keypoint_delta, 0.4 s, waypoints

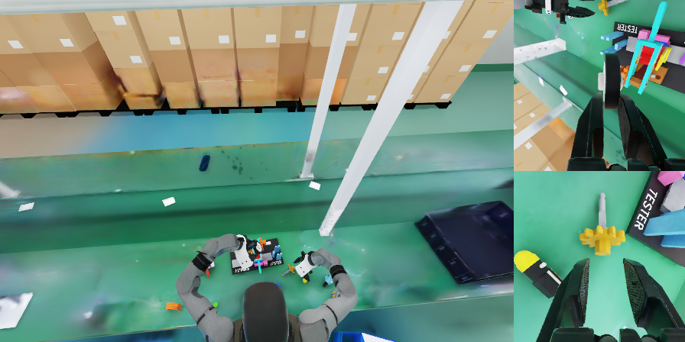R 185 1076 331, -52 86 5, -54 -37 76, 30. L -22 870 347, 54 80 26, -78 60 -18, 12. Camera 1129, -1 75 66, 100 1 0

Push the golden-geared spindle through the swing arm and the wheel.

R489522501504503495498501502 L500500500509493503491507498
